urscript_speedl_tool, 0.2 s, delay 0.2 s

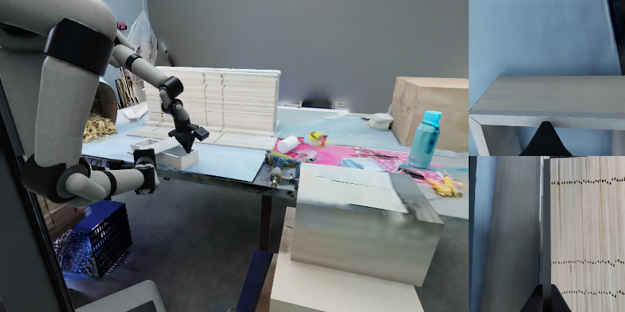R -319 375 891, -27 6 96, 3 -100 7, 4. L -177 378 949, 9 99 13, -59 16 -79, 0. Camera 440, 0 39 92, 100 0 0

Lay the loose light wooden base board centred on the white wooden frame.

speedl(in_tool([0.004, 0.000, -0.001, 0.01, 0.01, 0.01]), a=5) # right
rq_move(141) # right
speedl(in_tool([-0.001, -0.004, 0.000, 0.00, 0.00, 0.00]), a=5) # left
rq_move(255) # left
